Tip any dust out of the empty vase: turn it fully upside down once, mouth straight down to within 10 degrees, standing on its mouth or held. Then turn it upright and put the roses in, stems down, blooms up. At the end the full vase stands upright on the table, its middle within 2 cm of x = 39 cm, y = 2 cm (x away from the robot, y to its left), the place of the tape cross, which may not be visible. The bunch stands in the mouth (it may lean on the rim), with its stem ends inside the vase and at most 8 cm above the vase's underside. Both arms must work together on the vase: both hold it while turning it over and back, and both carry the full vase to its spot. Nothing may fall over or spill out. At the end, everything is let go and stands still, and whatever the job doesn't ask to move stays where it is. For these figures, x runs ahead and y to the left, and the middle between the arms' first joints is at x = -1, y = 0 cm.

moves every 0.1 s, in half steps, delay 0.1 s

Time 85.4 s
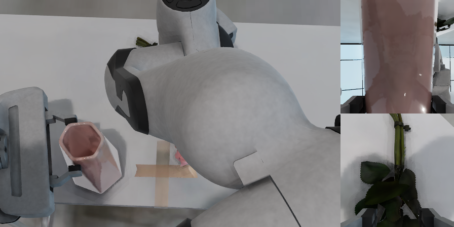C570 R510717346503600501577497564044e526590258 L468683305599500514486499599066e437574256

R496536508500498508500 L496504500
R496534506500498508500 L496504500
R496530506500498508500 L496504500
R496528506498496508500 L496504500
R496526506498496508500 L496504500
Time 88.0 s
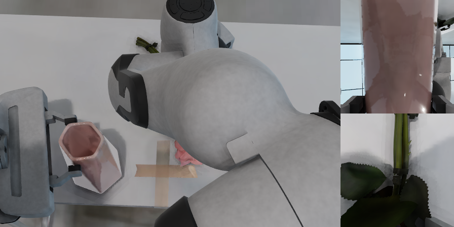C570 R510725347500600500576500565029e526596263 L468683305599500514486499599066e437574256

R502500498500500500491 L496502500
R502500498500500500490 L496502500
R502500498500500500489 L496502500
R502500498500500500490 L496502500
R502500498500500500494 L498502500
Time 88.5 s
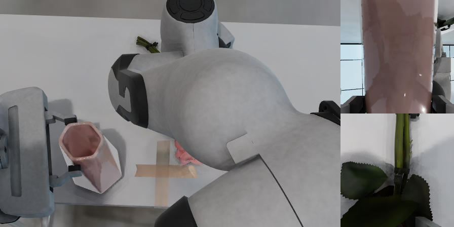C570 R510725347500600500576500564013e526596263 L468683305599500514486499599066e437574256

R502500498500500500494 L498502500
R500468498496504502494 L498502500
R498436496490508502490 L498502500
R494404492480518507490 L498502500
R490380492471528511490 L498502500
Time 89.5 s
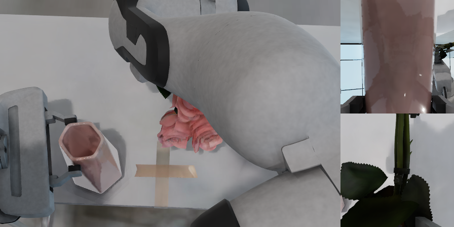C570 R507701343486596474587524543013e533586258 L468683305599500514486499599066e437574256

R471396473461540510490 L498502500
R467400470461540510490 L498502500
R466400468461542510490 L498502500
R466402466461542510490 L498502500
R466404464460540508490 L498502500
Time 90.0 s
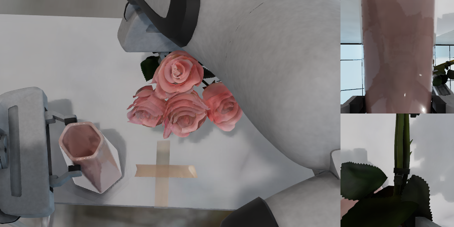C570 R502685338472586458591538517013e537582257 L468683305599500514486499599066e437574256

R466406462460540508490 L498502500
R464410460460540508490 L498502500
R462412458460540508490 L498502500
R462414456458540508490 L498502500
R462418452458540508490 L498502500
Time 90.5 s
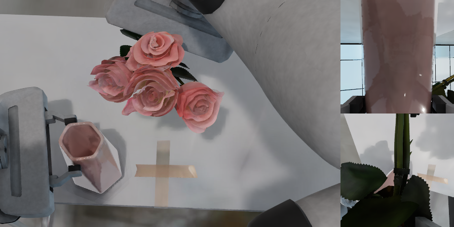C570 R494668332452569447586548484013e541579255 L468683305599500514486499599066e437574256

R464422450458540506490 L498502500
R465426446458538506490 L498502500
R465428442456538508490 L498502500
R465432440456538508490 L498502500
R467436438456538508490 L498502500
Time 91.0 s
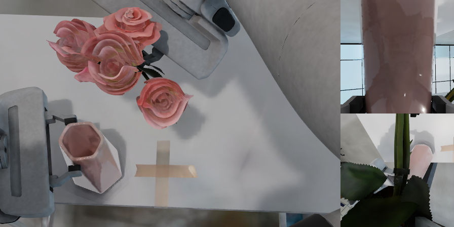C570 R486657326436553445576548457013e544576251 L468683305599500514486499599066e437574256

R469440438456538506490 L498502500
R469442438454538506490 L498502500
R469446438454538508490 L498502500
R471448439454538508490 L498502500
R473456441456538506490 L498502500
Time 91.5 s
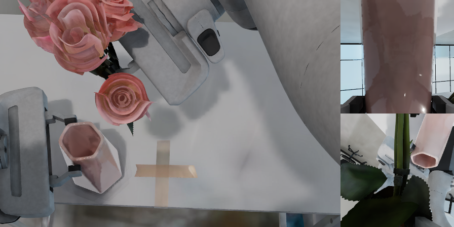C570 R477646318418530450558539428013e547570244 L468683305599500514486499599066e437574256

R473460443456540506490 L498502500
R473466445456540506490 L498502500
R477470447456536504490 L498502500
R486480455466526500490 L498502500
R488484459468524500490 L498502500
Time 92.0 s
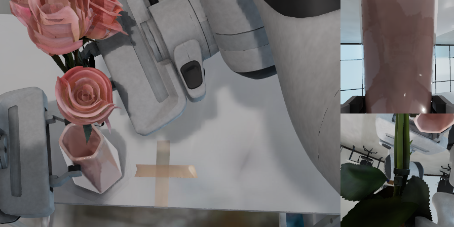C570 R471641311408512464538523411013e549566237 L468683305599500514486499599066e437574256

R488484463470524501490 L498502500
R486486465470522501490 L498502500
R490488467476518499490 L498502500
R489490469476516499490 L498502500
R489490469474518499490 L498502500
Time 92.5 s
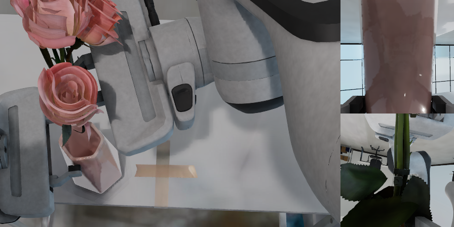C570 R469639308403504475526513404013e550564232 L468683305599500514486499599066e437574256

R487490469472518501490 L498502500
R489492469474516499490 L498502500
R493494472480512497490 L498502500
R497494478484506495490 L498502500
R501492480488504495490 L498502500
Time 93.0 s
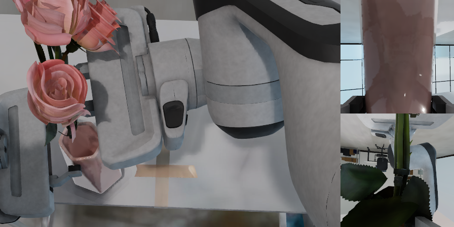C570 R467639306402499483517505402013e551563229 L468683305599500514486499599066e437574256

R501492484490502496490 L498502500
R499492484492500496490 L498502500
R499494486492500494490 L498502500
R499494486492500496490 L498502500
R500496490 L498502500
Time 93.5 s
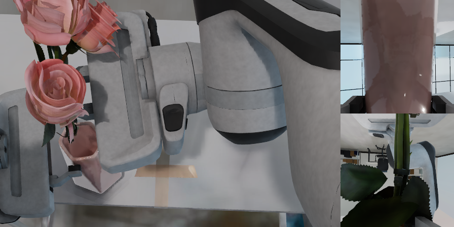C570 R467638305401500484516501401012e552562228 L468683305599500514486499599066e437574256

R500498492 L498502500
L498502500
L498502500
L498502500
L498502500
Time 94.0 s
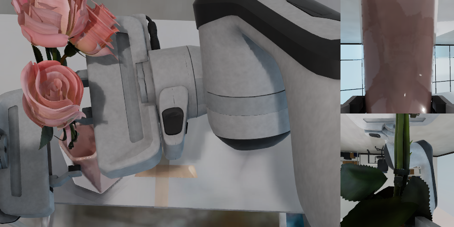C570 R467638304401500484516499401012e552562227 L468683305599500514486499599066e437574256

L498502500
L498502500
L498502500
L498502500
L498502500
L498502500
R500530506 L498502500
R502558506 L498502500
R500586506 L498502500
R500604506 L498502500
R498600508 L498502500
R496596508504500504490 L498502500
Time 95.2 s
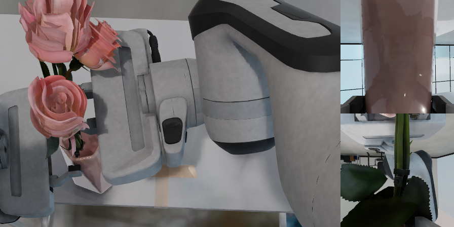C570 R467650304401502484516498401012e549564233 L468683305599500514486499599066e437574256

R494598506504498506490 L498502500
R494588506504498506490 L498502500
R492584508504500508490 L498502500
R490582509504500508490 L498502500
R489570511504500508490 L498502500
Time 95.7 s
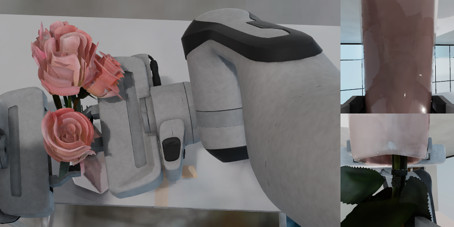C570 R467667303401504483517498401012e544570243 L468683305599500514486499599066e437574256

R491560512504500508490 L498502500
R495538512504502508514 L498502500
R497518514504502510510 L498502500
R499504512504502510517 L498502500
R501496512504502508506 L498502500
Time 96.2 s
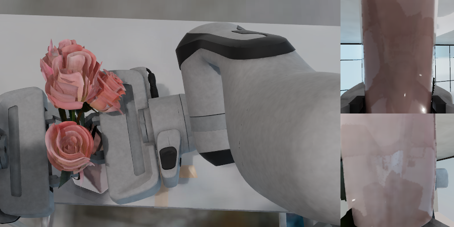C570 R466675303402504483517497401024e541574248 L468683305599500514486499599066e437574256

R502496510504502508513 L498502500
R504496508504502508510 L498502500
R504498506502502506516 L498502500
R504502504502500504511 L498502500
R504502504502500504524 L498502500
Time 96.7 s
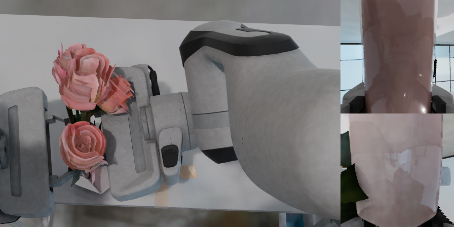C570 R467675304401502484516499401047e542575249 L468683305599500514486499599066e437574256

R506502502502500504518 L498502500
R508502502500500502523 L498502500
R510502504500500502512 L498502500
R512502503500500502509 L498502500
R514502503 L498502500
